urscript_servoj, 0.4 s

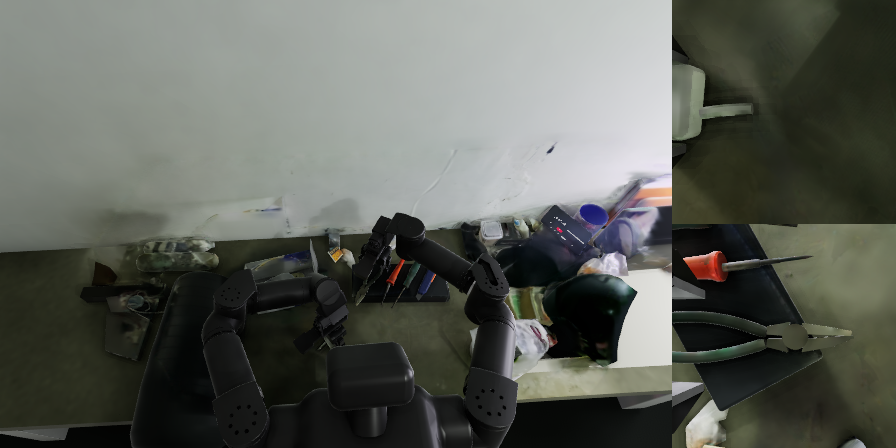R joints -78 -26 83 -72 15 -12 82, 529 -84 122, 3 5 -100, 54 84 5, 64. L joints -82 25 -105 -96 -54 -64 -47, 324 66 14, 0 0 -100, 81 59 0, 57. Camera -102 43 1290, 57 -1 -82, -5 -100 -2
servoj([-1.3576, -0.4597, 1.4405, -1.2546, 0.2535, -0.2109, 1.4239]) # right
rq_move(102) # right
servoj([-1.4306, 0.4383, -1.8386, -1.6698, -0.9375, -1.1094, -0.8214]) # left
rq_move(118) # left

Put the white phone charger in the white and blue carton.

rq_move(101) # right
servoj([-1.4300, 0.4382, -1.8398, -1.6688, -0.9342, -1.1057, -0.8240]) # left
rq_move(244) # left
